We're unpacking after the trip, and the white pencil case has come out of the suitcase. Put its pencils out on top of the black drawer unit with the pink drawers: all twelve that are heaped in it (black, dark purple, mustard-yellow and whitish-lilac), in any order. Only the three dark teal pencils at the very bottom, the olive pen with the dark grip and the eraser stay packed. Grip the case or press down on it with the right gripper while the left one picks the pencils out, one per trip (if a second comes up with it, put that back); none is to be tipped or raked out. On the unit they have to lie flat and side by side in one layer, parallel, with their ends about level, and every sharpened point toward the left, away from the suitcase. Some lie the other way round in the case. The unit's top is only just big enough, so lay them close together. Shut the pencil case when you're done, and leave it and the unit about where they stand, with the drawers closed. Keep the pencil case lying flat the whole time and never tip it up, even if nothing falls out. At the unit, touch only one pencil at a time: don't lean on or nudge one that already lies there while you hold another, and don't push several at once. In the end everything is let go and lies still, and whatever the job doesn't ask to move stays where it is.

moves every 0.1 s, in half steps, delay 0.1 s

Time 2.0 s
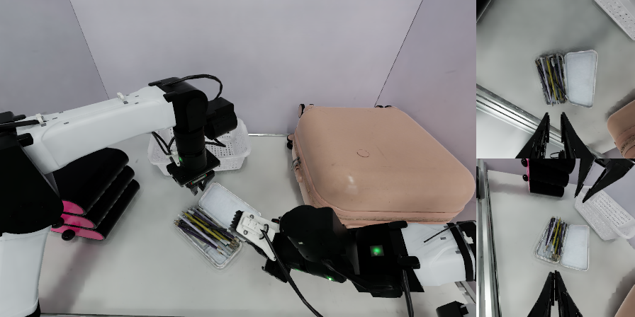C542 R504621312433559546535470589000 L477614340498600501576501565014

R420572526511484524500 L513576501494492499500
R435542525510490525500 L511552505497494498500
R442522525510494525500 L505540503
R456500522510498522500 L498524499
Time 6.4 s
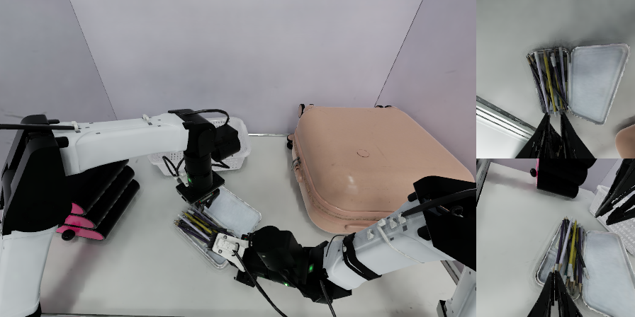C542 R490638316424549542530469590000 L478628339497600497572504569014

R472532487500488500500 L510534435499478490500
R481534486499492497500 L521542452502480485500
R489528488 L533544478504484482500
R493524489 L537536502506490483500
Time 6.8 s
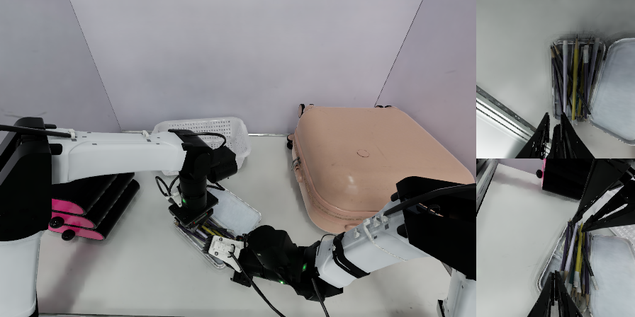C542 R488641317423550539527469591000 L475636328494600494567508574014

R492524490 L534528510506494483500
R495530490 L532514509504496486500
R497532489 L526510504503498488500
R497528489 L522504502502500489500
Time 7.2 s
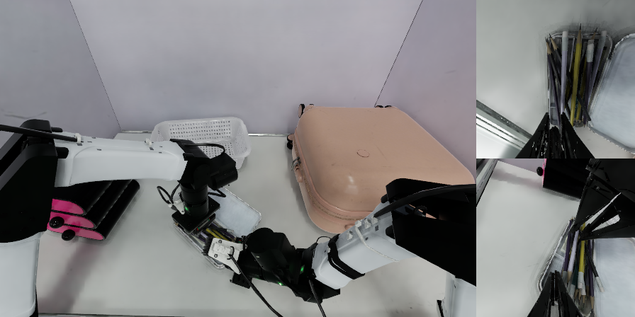C542 R488644317422549539527469591000 L477639330497600496565505576014

R497526489 L519504500501500491500
R497528489 L517500499500500493500
R499528490 L518498497500500493500
R500524488 L518498497500500493500
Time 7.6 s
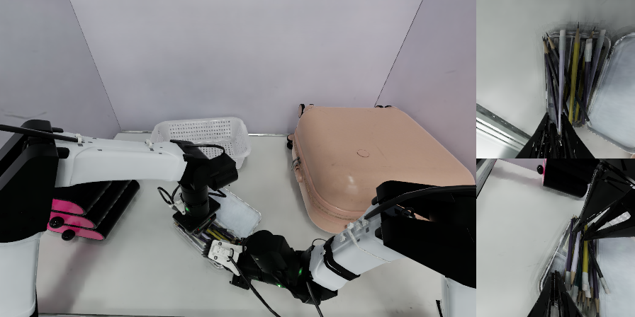C542 R487645317422549539527469591000 L477639330498600496565504576014

R500518488 L517498499500500493500
R500516488 L517498499500500493500
R500516488 L517498499500500493500
R500518488 L517498499500500493500
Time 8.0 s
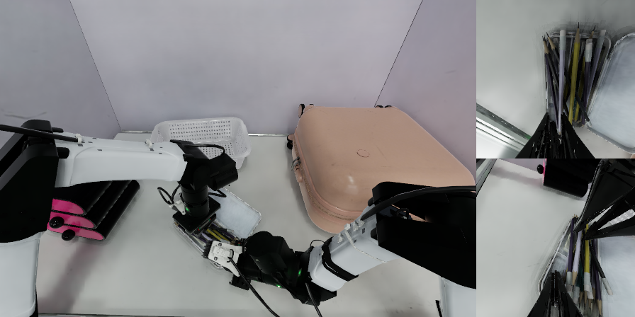C542 R487646317422548539527469591000 L477639330498600496565504576014

R502518489 L517498499500500493500
R502518489 L517498499500500493500
R502518489 L516498501500500493500
R500518488 L513498501
R502518489 L509500501
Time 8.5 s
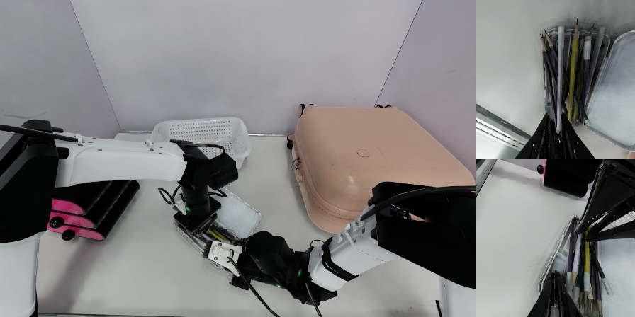C542 R487646317422548539527469591000 L478639330500600496565503576014

R502516489 L507500500
R500512488 L504498500
R502512489 L504500500
R502512489
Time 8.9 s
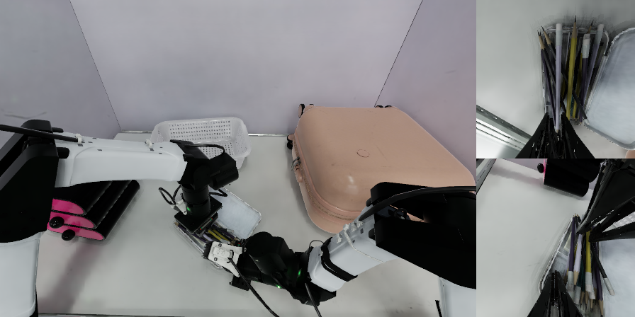C542 R487646317422548539526469591000 L478639330501600496565502576014

R502512489
R502512489
R502512489
R502512489
R503512492
R503512495
R505512496
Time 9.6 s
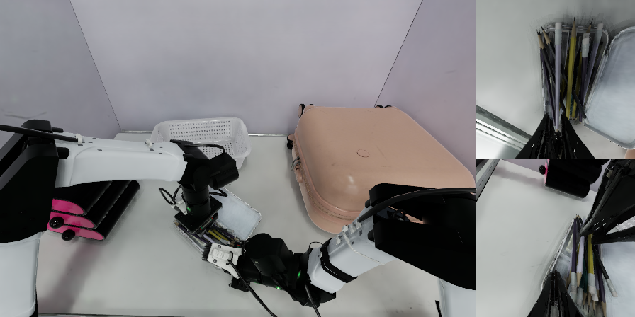C542 R486646316421548539526469591000 L479639330501600496565502576014

R507512497
R507512497
R507512497
R507512497
R507512497
R507512497
R507512497
R507512497 L506504499498500499500
R507512497 L508510498496500495500
R507512497 L508510498
R507512497 L506512499
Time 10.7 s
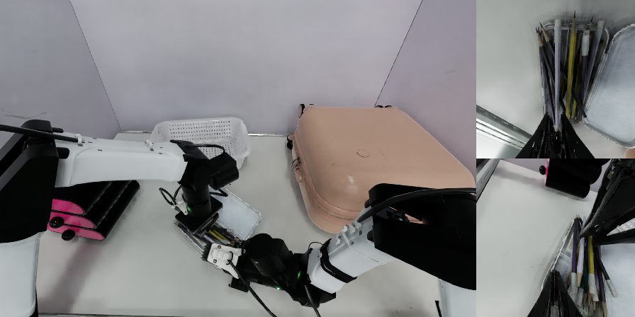C542 R486646316421548539526469591000 L480639330503600496565501576014

R507510497 L501512498
R507512497 L497512498
R507510497 L495512497
R507510497 L494514499
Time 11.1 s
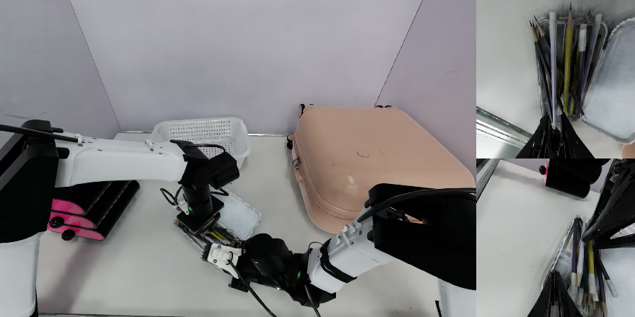C542 R486646316421548539526469591000 L481639330505600496565500576014

R507510497 L494514499
R507510497 L492514497
R507510497 L492514497
R506510499 L492514497
R506510499 L492514497
R506510499 L492514497
R506510499 L493512496
R506510499 L493512496
R506510499 L493512496
R506510499 L492512497
R504510498 L492512497
R504510498 L493510496
R506510499 L493510496
R506510499 L493508496
R504510498 L493508496
R504510498 L493508496
R504510498 L493508496
R504510498 L492508497
R504510498 L493508496
R504510498 L495508497
R504510498 L495508497
R504508498 L494508499
R504508498 L490516496
R504508498 L490522496
R504508498 L492528495
R504508498 L493526496
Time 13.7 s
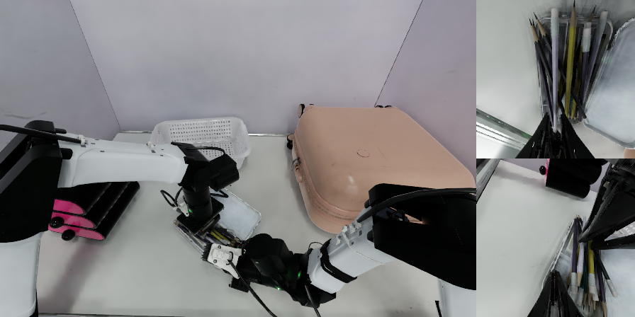C542 R487646316421548539526469591000 L480641329504600495565501576014

R504508498 L497522498
R504508498 L497516498
R504508498 L500510500
R504508498 L500506500
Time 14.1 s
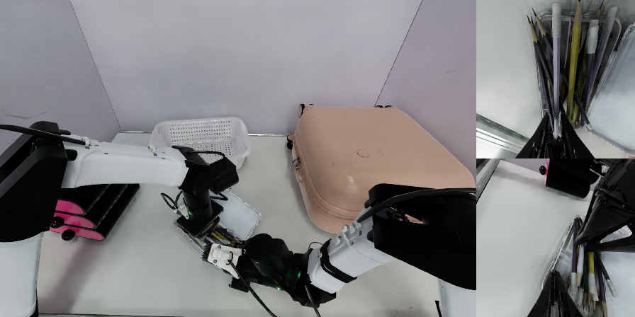C542 R487646316421548539526469591000 L480643329504600495565501576014

R504508498 L500504500
R504508498
R504508498
R503506499
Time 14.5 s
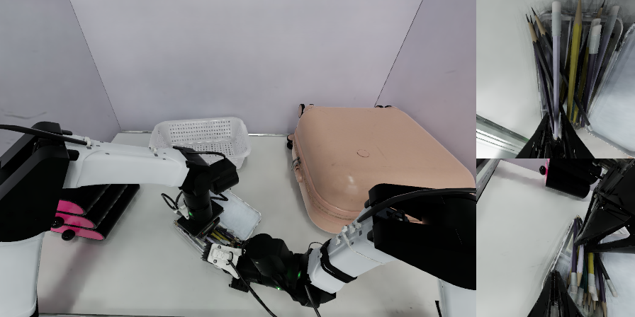C542 R487646316421548539526469591000 L480643329504600495565501576014

R503506499
R503506499
R503506499
R503504499
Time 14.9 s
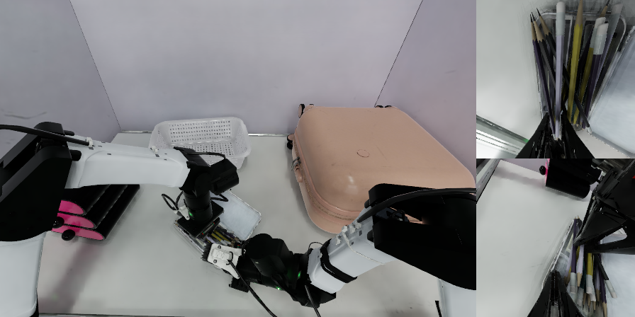C542 R487646316421548539526469591000 L480644329504600495565502576014

R503506499
R503506499
R503506499
R503504499
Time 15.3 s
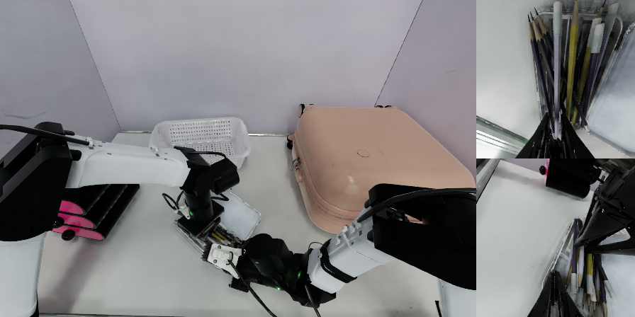C542 R487646316421548539526469591000 L481644330504600495565501576014

R503506499
R503506499 L498500499500500500486
R503504499 L498500499500500500486
R503504499 L498500499500500500494
R503504499
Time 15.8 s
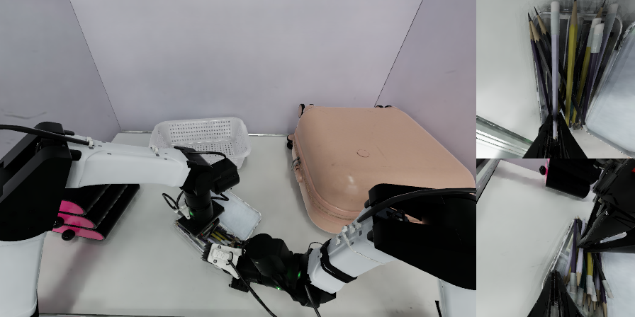C542 R487646316421548539526469591000 L480644330504600495565501576005

R503504499 L503474502502500497500
R503504499 L506448506503500495500
R503506499 L506426506503500495496
R503504499 L504412505504500493496
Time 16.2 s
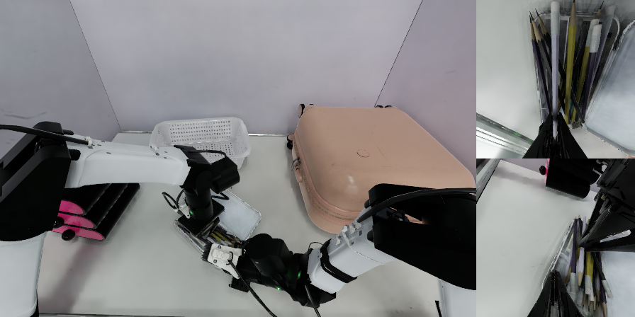C542 R487646316421548539526469591000 L481641330504600495565501576005

R503504499 L496400500
R503504499 L487390499
R503504499 L479392508
R503504499 L469402519
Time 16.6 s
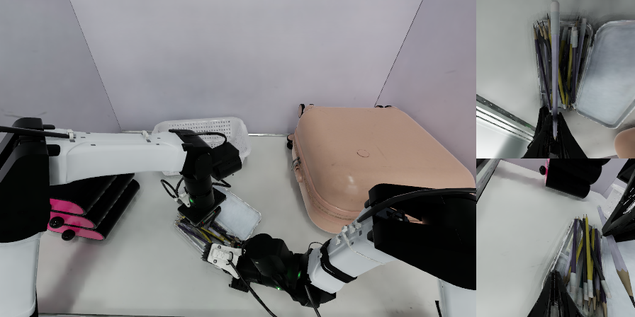C542 R487646316421548539526469591000 L482627331506600496565499576005

R503504499 L457428527
R503504499 L454448532
R503504499 L465464523
R503504499 L479470511
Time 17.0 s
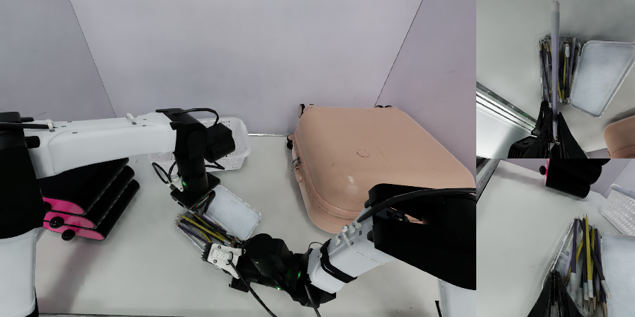C542 R487646316421548539526469591000 L477623336505600495563501578005

R503504499 L489494503500506500496
R503504499 L493514500499504502496
R503504499 L494514501
R503504499 L494512501
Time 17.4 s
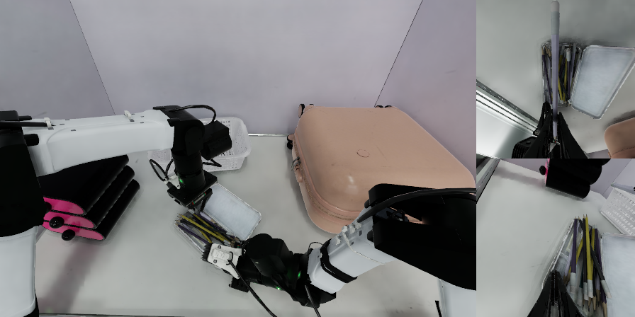C542 R487646316421548539526469591000 L477623335504600495564502577005

R503504499 L493512500
R503504499 L493512500
R503504499 L493512500
R503504499 L493512500
R503504499 L493512500
R503504499 L494510501
R503504499 L498504503
R503504499 L500502504
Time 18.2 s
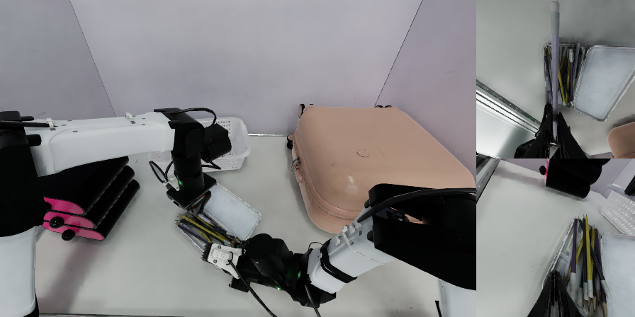C542 R487646316421548539526469591000 L476624335503600493565503576005

R503504499 L500500507
R503504499 L499500506
R503504499 L500500504
R503504499 L500500504
R503504499 L500500504
R503504499 L499500506
R503504499 L499500506
R503504499 L500500504
R503504499 L496488507
R503504499 L493474507502500497496
R503504499 L484446511503502495496
R503504499 L474418515505504492496
R503504499 L462386516514530490496
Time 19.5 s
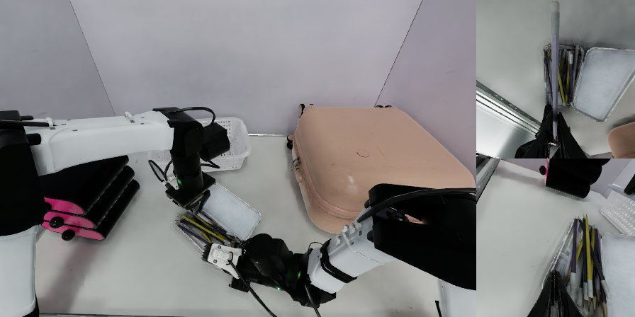C542 R487646316421548539526469591000 L474621337503600494566503575005

R503504499 L450362516522556488496
R503504499 L435352513531586489496
R503504499 L424352516536606492496
R503504499 L410366519542622500496
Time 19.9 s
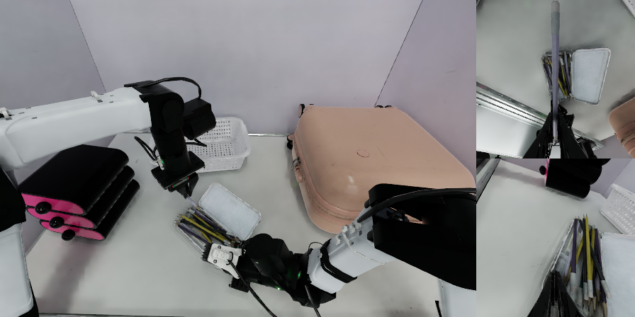C542 R487646316421548539526469591000 L467606339509600500584492553005

R503504499 L404380522545634507496
R503504499 L394396526549644516496
R503504499 L390404528551652520496
R503504499 L382418530553656528496
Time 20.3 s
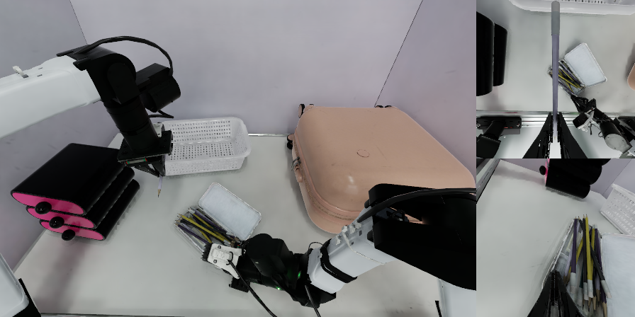C542 R487646316421548539526469591000 L453592343512598513599489494005

R503504499 L378432529553658536496
R503504499 L372450531552660545496
R503504499 L371456537554662550496
R503504499 L369460547554660553496
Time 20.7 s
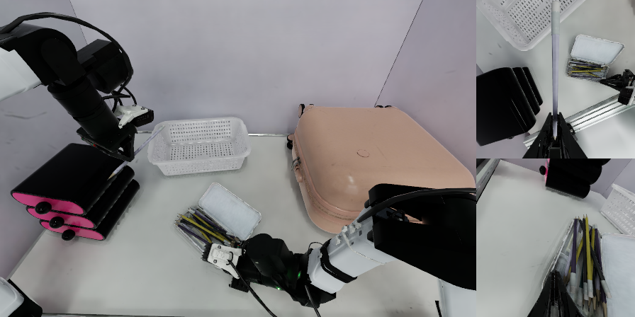C542 R487646316421548539526469591000 L435586346511597523577506436005

R503504499 L367462554556660554496
R503504499 L364466559553652555496
R503504499 L362472562550648555496
R503504499 L375480561542624545496
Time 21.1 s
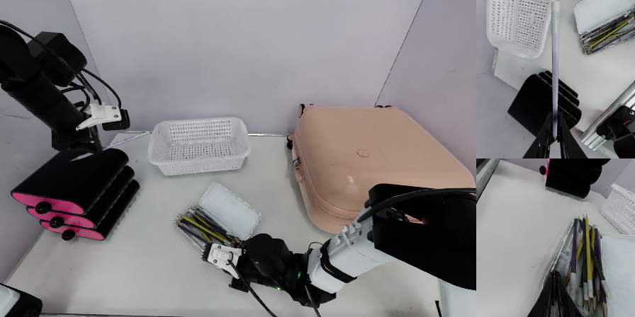C542 R487646316421548539526469591000 L416584352508594532529529409005

R503504499 L389488560534602536496
R503504499 L418496555527574524496
R503504499 L453502548520550513496
R503504499 L486510541513534506496
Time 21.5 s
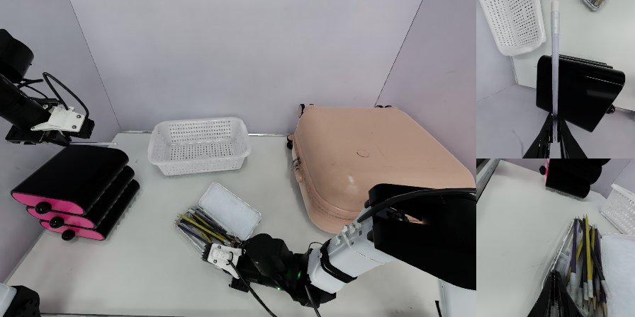C542 R487646316421548539526469591000 L398585358507592538491539408005

R503504499 L497512536510522499496
R503504499 L500504526508512498496
R503504499 L503496521509508496496
R503504499 L505496510506504499496
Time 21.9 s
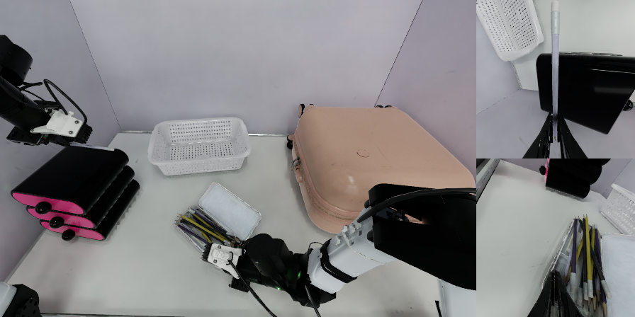C542 R487646316421548539526469591000 L397587360508592538483539409005

R503504499 L503500502502502501496
R503504499
R503504499
R503504499 L503498502
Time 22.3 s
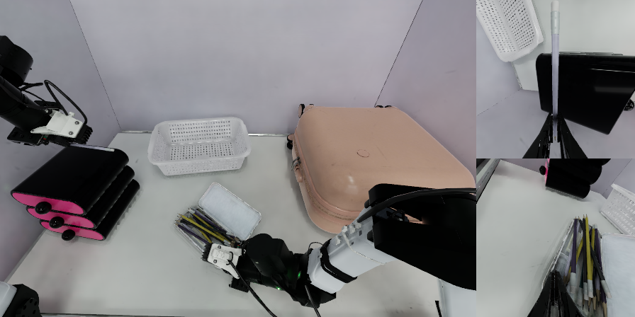C542 R487646316421548539526469591000 L397588360508592538483538409005

R503504499 L503498502
R503504499 L503496502
R503504499 L503496502
R503504499 L503496502
R503504499 L503496502
R503504499 L502494504
R503504499 L502494504
R503504499 L502494504
R503504499 L502494504
R503504499 L502494504
R503504499 L500494523507500497496
R503504499 L496496545510500495496
R503504499 L485506566510498495496
R503504499 L475512581510496495496
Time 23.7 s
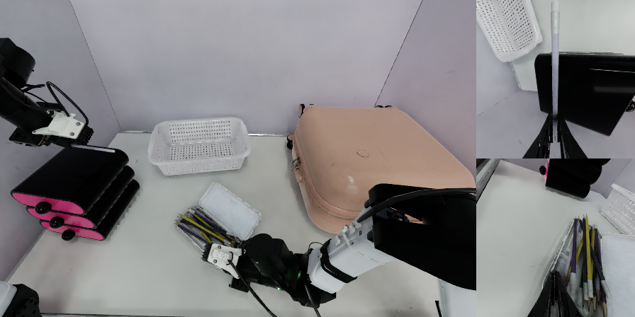C542 R487646316421548539526469591000 L397590362508593536483537409005

R503504499 L468516584512494496496
R503504499 L468516581515494495496
R503504499 L475512567517494496496
R503504499 L479508556517496496496
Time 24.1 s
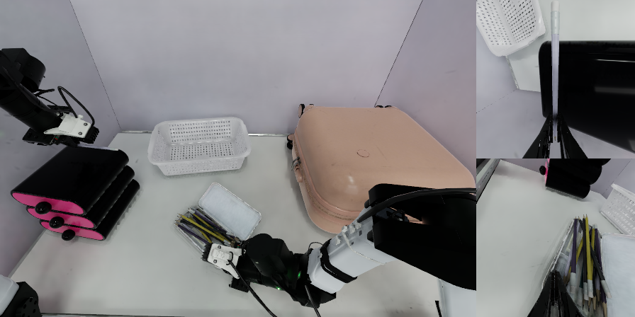C542 R487646316421548539526469591000 L392597372507593536486537408005

R503504499 L488502542514498497496
R503504499 L493504531511498497496
R503504499 L496506521508500495496
R503504499 L497504517505500496496
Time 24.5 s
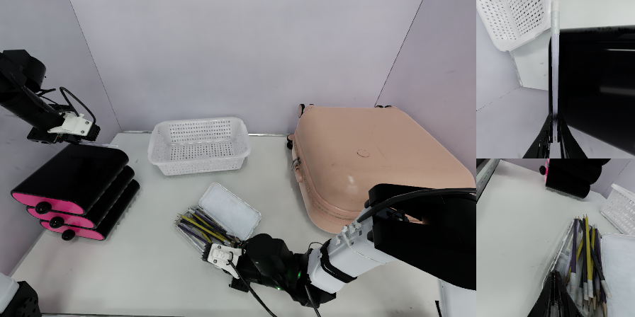C542 R487646316421548539526469591000 L390598375506591540487541410005

R503504499 L497506505501498498496
R503504499 L497508498496498500496
R503504499 L498506496
R503504499 L497504498
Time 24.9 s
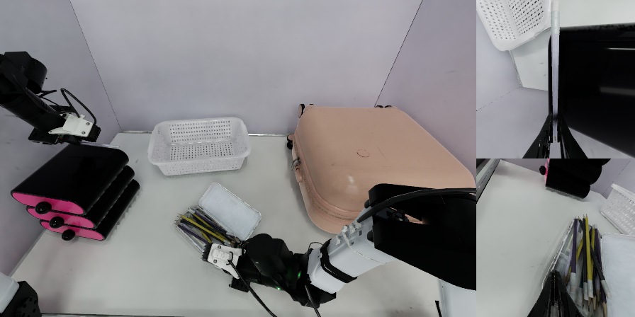C542 R487646316421548539526469591000 L390599375506592539487540409005

R503504499 L497504498
R503504499 L497504498
R503504499 L497502498
R503504499
R503504499 L497502498
R503504499
R503504499
R503504499
R503504499
R503504499
R503504499
R503504499
R503504499 L497496501
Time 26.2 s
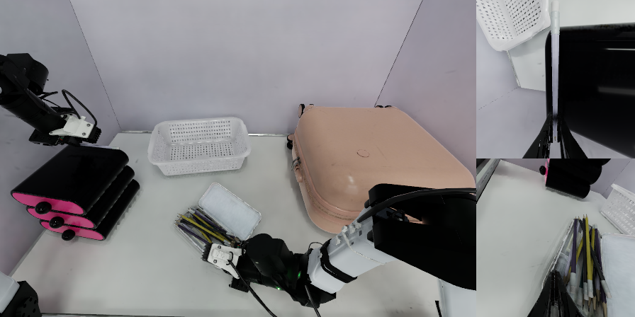C542 R487646316421548539526469591000 L390599375507592538487538409005

R503504499 L497496501
R503504499 L496500514506500499496
R503504499 L493506526509500496496
R503504499 L491514530509500496496
R503504499 L491518532509502496496
R503504499 L497516527508504495496
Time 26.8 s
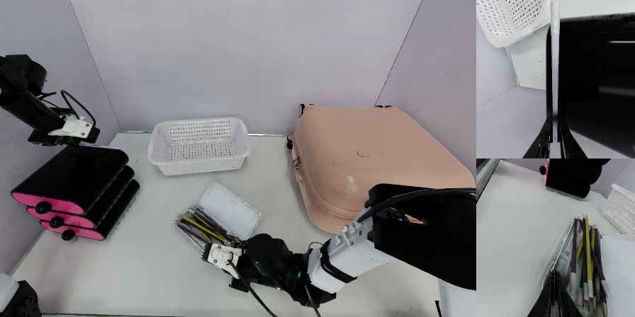C542 R487646316421548539526469591000 L387601377506592539489539409005

R503504499 L502516520507504497496
R503504499 L505512515507504497496
R503504499 L507508511507504497496
R503504499 L507508504501504498514
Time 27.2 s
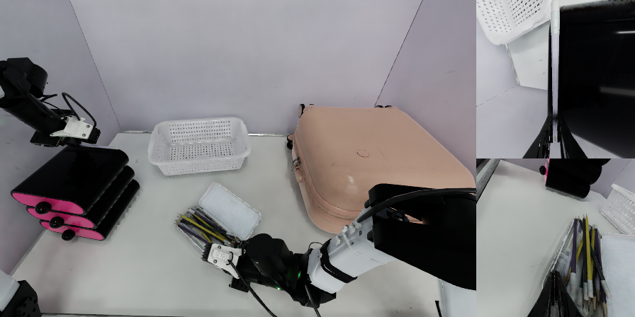C542 R487646316421548539526469591000 L387603378506592539489540409005

R503504499 L507508497497504501509
R503504499 L507508497497504501508
R503504499 L507508497
R503504499 L505498492
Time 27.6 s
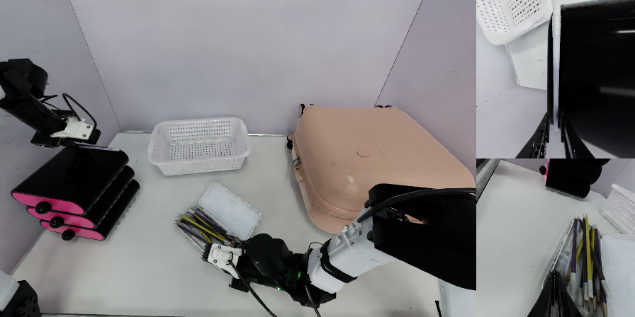C542 R487646316421548539526469591000 L387603378506592539489539409014

R503504499 L506490487
R503504499 L508468476500504500500
R503504499 L507446469
R503504499 L535422459503490495500
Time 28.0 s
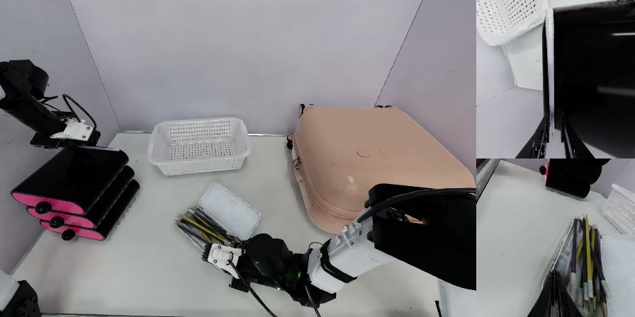C542 R487646316421548539526469591000 L387602375506593535489536407014

R503504499 L561402451506476490500
R503504499 L603404444501448479500
R503504499 L636416441496426469500
R503504499 L648442442485400460500
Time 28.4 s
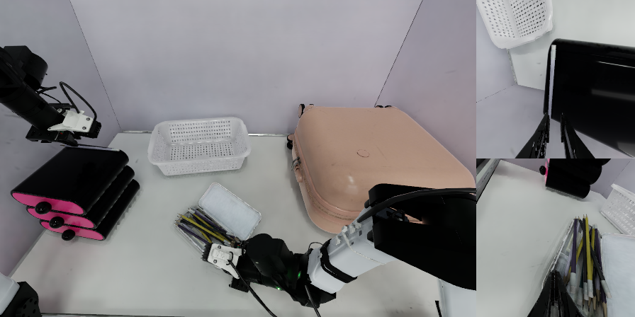C542 R487646316421548539526469591000 L399592370506593537503537407014

R503504499 L643464438479380454500
R503504499 L635478436473362452500
R503504499 L633486435471350451500
R503504499 L638496431466338453500
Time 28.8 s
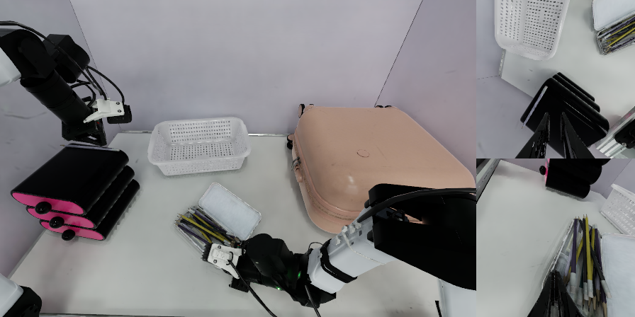C542 R487646316421548539526469591000 L420588362508595530551522417014

R503504499 L647508427463328453500
R503504499 L654520420459318456500
R503504499 L660526411456308458500
R503504499 L665538403457302463500
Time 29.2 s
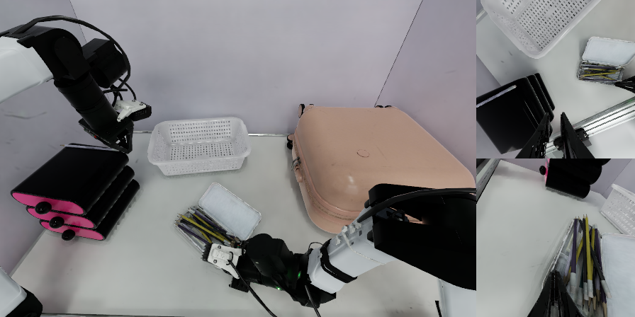C542 R487646316421548539526469591000 L438590354508598520590501456014

R503504499 L669546396454296469500
R503504499 L670568394454296476500
R503504499 L670588392453296480500
R503504499 L658618399455304486500
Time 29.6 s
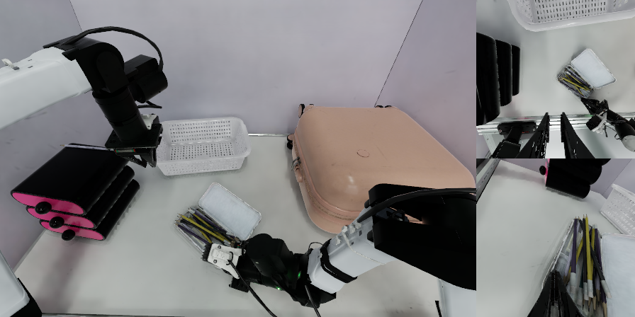C542 R487646316421548539526469591000 L454595345507599510599492514014

R503504499 L645644404457312490500
R503504499 L621674420465346495500
R503504499 L600696435472380499500
R503504499 L577690456484416499500
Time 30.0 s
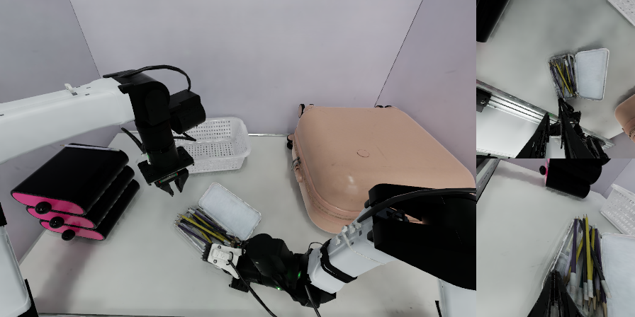C542 R487646316421548539526469591000 L468619331501600494570503571014

R503504499 L557658484496448495500
R503504499 L546606505505470489500
R503504499 L536576511507482488500
R503504499 L529556506505490492500
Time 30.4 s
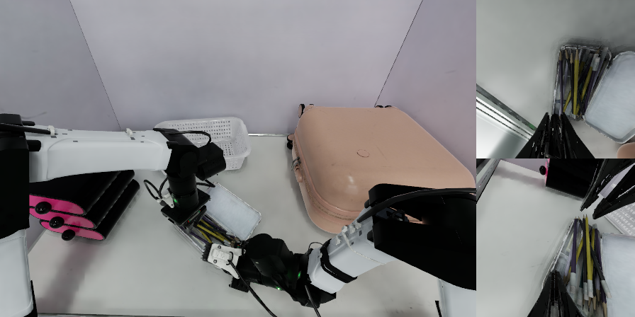C542 R487646316421548539526469591000 L473636331503600494558504581014

R503504499 L520548498503496495500
R503504499 L515532495
R503504499 L510518492
R503504499 L505510492
